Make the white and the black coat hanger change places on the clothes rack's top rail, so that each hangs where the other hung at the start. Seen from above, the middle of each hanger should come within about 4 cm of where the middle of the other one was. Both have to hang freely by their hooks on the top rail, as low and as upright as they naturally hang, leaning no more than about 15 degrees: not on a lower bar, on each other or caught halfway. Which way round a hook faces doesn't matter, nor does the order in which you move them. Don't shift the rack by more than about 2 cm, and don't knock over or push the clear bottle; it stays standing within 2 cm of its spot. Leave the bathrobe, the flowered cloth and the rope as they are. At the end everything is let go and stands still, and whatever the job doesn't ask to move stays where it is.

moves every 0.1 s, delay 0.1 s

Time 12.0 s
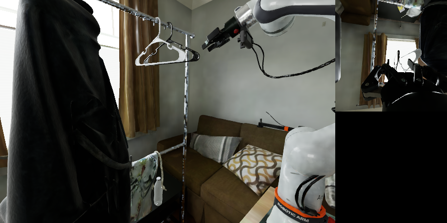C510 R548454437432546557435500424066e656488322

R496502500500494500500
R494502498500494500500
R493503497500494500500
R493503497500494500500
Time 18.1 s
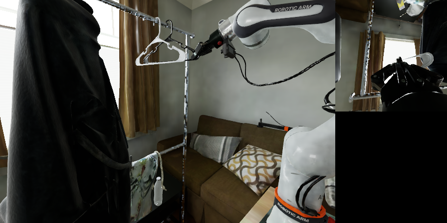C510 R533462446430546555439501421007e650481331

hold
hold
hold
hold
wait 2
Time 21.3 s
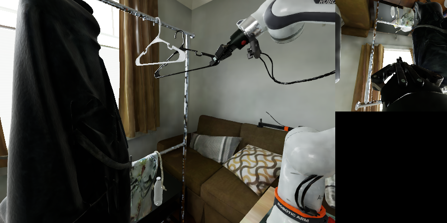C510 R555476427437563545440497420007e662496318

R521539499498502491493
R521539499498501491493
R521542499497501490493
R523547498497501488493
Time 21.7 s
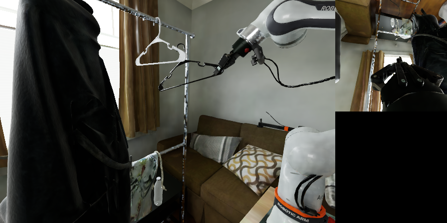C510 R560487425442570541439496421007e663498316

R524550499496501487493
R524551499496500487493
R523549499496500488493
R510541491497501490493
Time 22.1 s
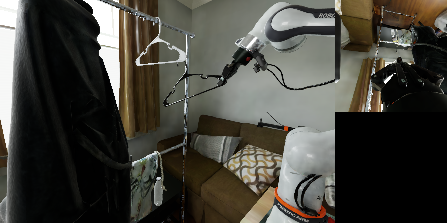C510 R565501423450580534439496421007e663499314

R497534482499502491493
R488528475500503492493
R479520471501505494493
R474513469501506497493
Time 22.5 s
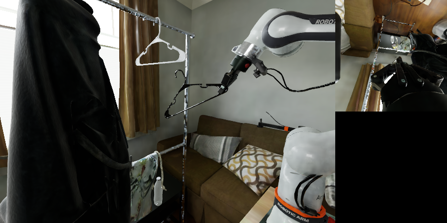C510 R562509417457584532438499421007e662500312

R469508467501506499493
R477506476501505500493
R476505476501505501493
R474505476500505501493
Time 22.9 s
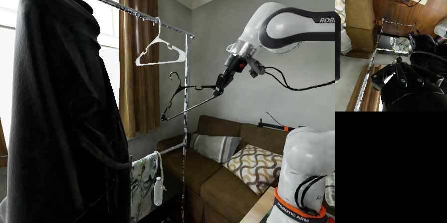C510 R553510408461585535435501424007e660500310

R468505472500505502493
R474505478500504501493
R471504478501504501493
R468502477500504502493
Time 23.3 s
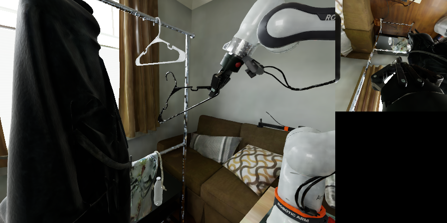C510 R546511399462585536432501427007e659501308

R463501473500504502493
R468500480500503502493
R465500480500503501493
R463500479500504501493
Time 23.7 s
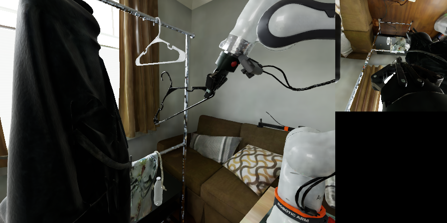C510 R539511391463585538430501429007e657500307

R458500475500504501493
R464500481500503501493
R462495482501503502493
R460490483501504503493
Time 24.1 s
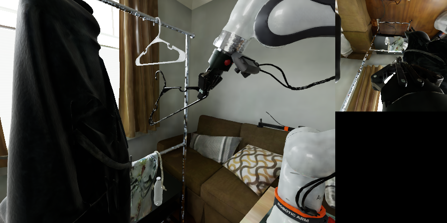C510 R530511383464584539428501431007e654498307

R456486481502504504493
R461470494506504507493
R467455510509503510493
R474441525512503512493
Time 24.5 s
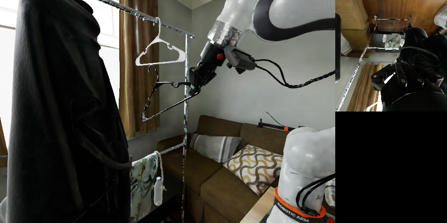C510 R520504377460580544427500432007e650495306

R478434533514502513493
R480431538516502513493
R480430541517502512493
R481434541516501510493
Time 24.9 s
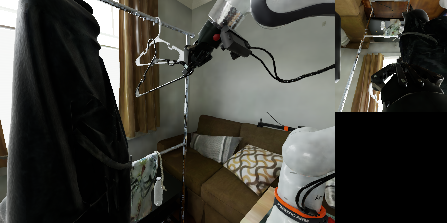C510 R515484383449567554425497433007e646494305

R480438540515501508493
R480444538513500507493
R479447536512500506493
R478448534511500505493
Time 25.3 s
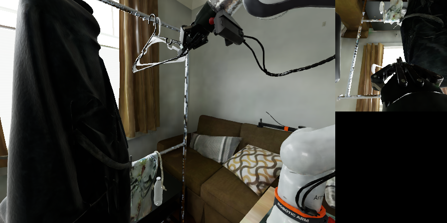C510 R511467390443555561425496434007e641491305

R478448533511501504493
R482462528509501502493
R487476522507500500493
R490489517505500498493
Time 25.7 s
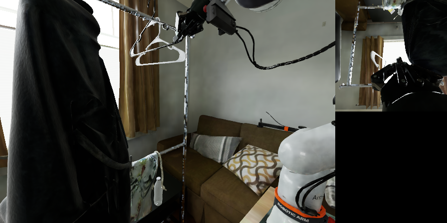C510 R507455395440548564425496434007e637488307

R493494513505500498493
R495496512505501498493
R496497512505501498493
R496497512504501498493
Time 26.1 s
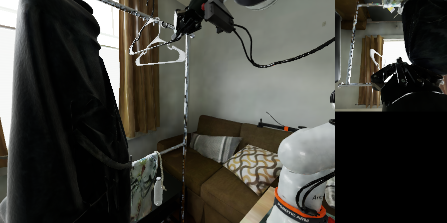C510 R507454396440548564426496433007e635486308

R496497512504501498493
R496498512504501498493
R496498512504501498493
R496498512504501498493
R496498512504501498493
R496498512504501498493
R495498511504500498493
R496498508503500499493
R497499505
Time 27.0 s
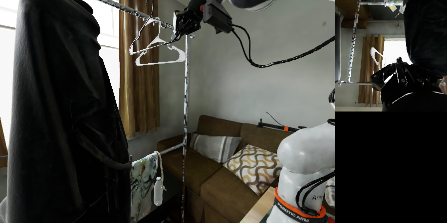C510 R506454398441547566425499434007e634486308

R499499502
hold
hold
hold
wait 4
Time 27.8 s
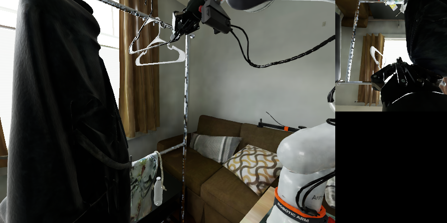C510 R506454399441547566425500434007e633485309

hold
R492501509
R484501518
R477502526
R472503531
R472503529
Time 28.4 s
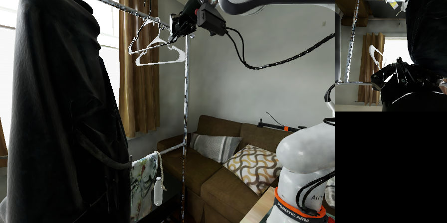C510 R502455404442546567425500434007e630483311

R474503525
R482505515
R489508507
R495514501
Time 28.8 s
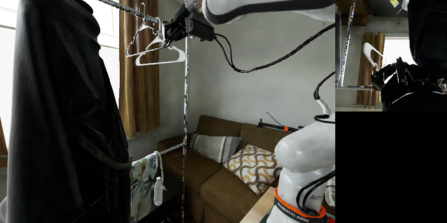C510 R496457411442547566425500434007e626480314

R499518498
R501525497
R503529496
R505524495500501501538
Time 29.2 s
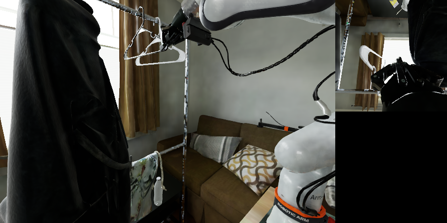C510 R494461412441547566426501433007e625479315

R506517494499501501538
R506510494499501501536
R506507494499501502526
R514499485499501502539
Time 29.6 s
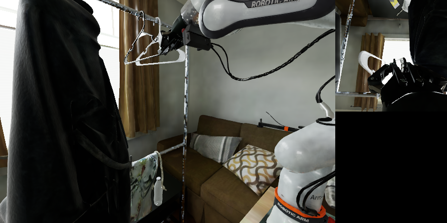C510 R494464412442546567426502433036e626480313

R522492475498501502530
R523492474498501501521
R530490469497501501511
R535488468496500501500
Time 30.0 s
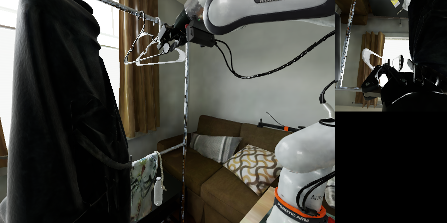C510 R498460407442545568425503434067e629483311

R530491473496500501500
R536493484496499501500
R541496495496498500500
R537501501495497500500
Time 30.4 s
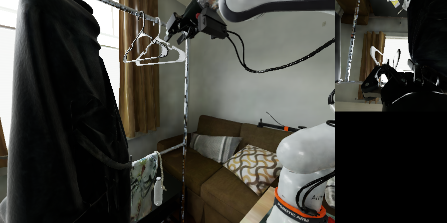C510 R507455402441544568425502434066e634486308

R536508511495496499500
R532514517495495499500
R530517520496494499500
R522516514496495500500
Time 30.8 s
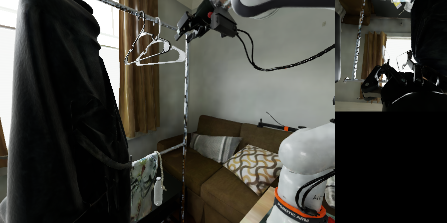C510 R517454409441545567426503433066e639487309

R517514510497495501500
R514513507497495501500
R513512506497495501500
R512511505497495501500
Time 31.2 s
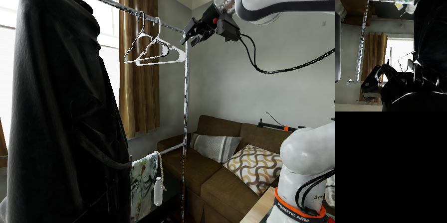C510 R522455414440546566427503432066e642487311

R509510503497495502500
R507510501497495502500
R506510500497495502500
R506511499497495502500
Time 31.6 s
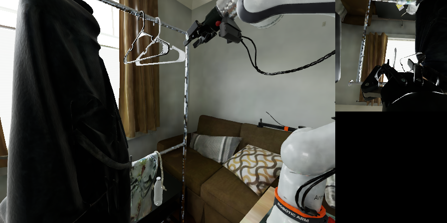C510 R525456418440546565428503431066e644487312

R506510499497495502500
R505510498497496502500
R503509496497496502500
R501509494497496502500
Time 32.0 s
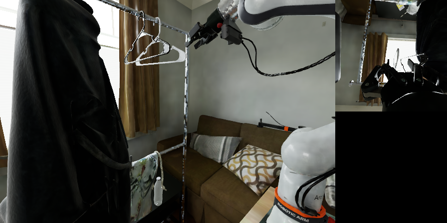C510 R526456419439546565428503431066e645487313

R500509493497496502500
R500509492497496502500
R500508492496496502500
R500508492496496502500
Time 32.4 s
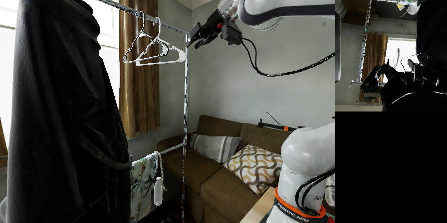C510 R526456419439545565428503430066e645487313

R500508493496496502500
R500508492496496502500
R500508492497496502500
R500508492497496501500
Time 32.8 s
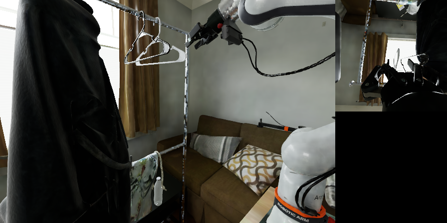C510 R526456419439545565428503430066e645487313

R500509492497496501500
R500509493496496502500
R500509492496497502500
R500509492496497502500
R499509492496497502500
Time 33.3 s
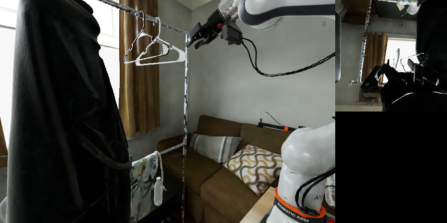C510 R526456420439545565429503430066e645487313

R499509492496497502500
R499509492496497502500
R499509492496497502500
R499509492496497502500
R500507493497497501500
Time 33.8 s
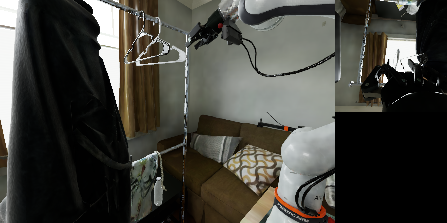C510 R526457419438546564429502430066e646487313

R501505495498498501500
R502503497
R501502499
hold
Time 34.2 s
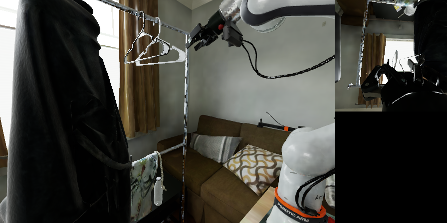C510 R526458418437546562430500429066e647488313

hold
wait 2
R492506507
R484511515
R477516522500499500478
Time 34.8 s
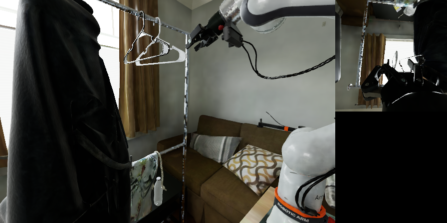C510 R526459418437546562430500428066e646487314

R474517525500499500478
R475514523500499500481
R478510520500500500491
R482507516
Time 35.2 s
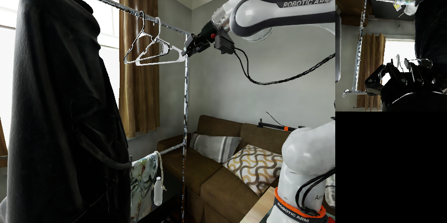C510 R520465424436546561431500428044e644484316

R485505513
R487503511
R488503510
R488503510
